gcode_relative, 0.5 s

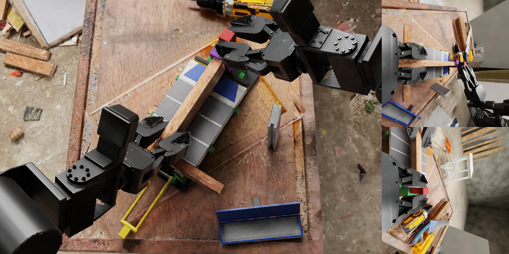R 549 -126 164, 70 57 -42, 63 -77 0, 22. L 427 25 125, 48 -57 -67, -77 -64 0, 21. Camera 141 -52 849, 36 5 -93, -29 -94 -17

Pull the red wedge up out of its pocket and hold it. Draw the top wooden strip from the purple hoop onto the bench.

T1 G91 G1 X0.9 Y0.1 Z34.1 A0.0 B-0.2 C0.0 S5.7
T2 G91 G1 X-12.9 Y30.9 Z9.1 A0.1 B-0.2 C0.2 S5.1
